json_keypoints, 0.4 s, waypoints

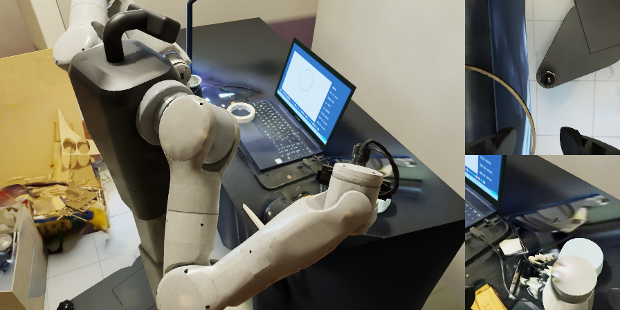R 251 -410 253, 76 29 -59, 37 -93 2, 82. L 292 244 11, 0 0 -100, -92 39 0, 27. Camera -342 -614 853, 53 51 -68, 69 -72 0
{"right": {"points": [160.6, -445.0, 323.7, 232.3, -362.6, 252.3, 270.4, -457.6, 254.4]}, "left": {"points": [291.6, 243.6, 131.0, 270.3, 253.0, 11.0, 313.4, 234.7, 11.1]}}

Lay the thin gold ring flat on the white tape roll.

{"left": {"points": [293.1, 243.0, 130.2, 273.5, 251.6, 10.1, 313.8, 234.3, 10.3]}}
